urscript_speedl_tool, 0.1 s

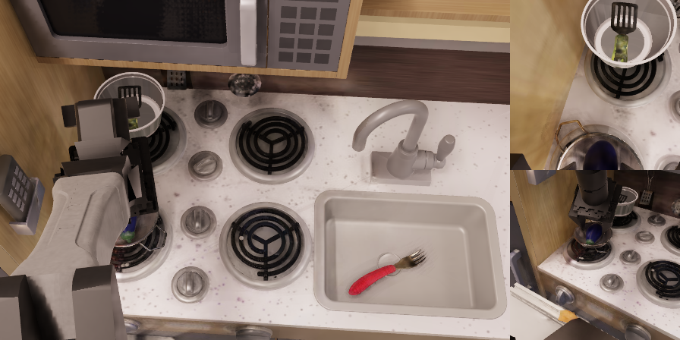R -186 814 375, -16 86 49, 98 7 21, 49. Camera 870, 0 88 47, 100 0 0

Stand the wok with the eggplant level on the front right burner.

speedl(in_tool([-0.016, 0.004, -0.115, 0.21, -0.05, -0.45]), a=5)
rq_move(85)
